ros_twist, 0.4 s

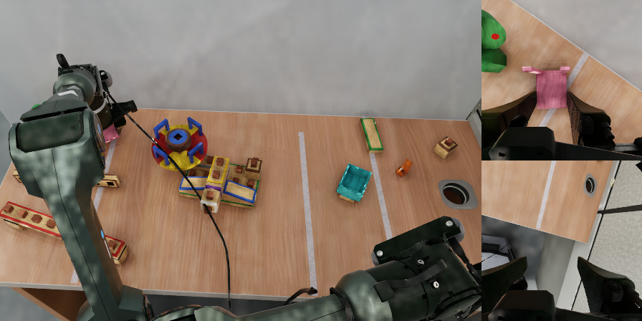R 58 -319 143, 14 -45 -88, 28 -84 47, 85. L 437 317 27, 24 14 -96, 54 -84 1, 51. Camera -112 -31 712, 58 3 -81, 6 -100 0

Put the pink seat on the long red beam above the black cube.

right_twist: {linear: {x: 0.000, y: 0.000, z: 0.000}, angular: {x: 0.00, y: 0.00, z: 0.00}}
right_gripper: {position: 0.086}
left_twist: {linear: {x: -0.083, y: -0.025, z: 0.135}, angular: {x: 0.05, y: -0.05, z: -0.48}}
left_gripper: {position: 0.010}
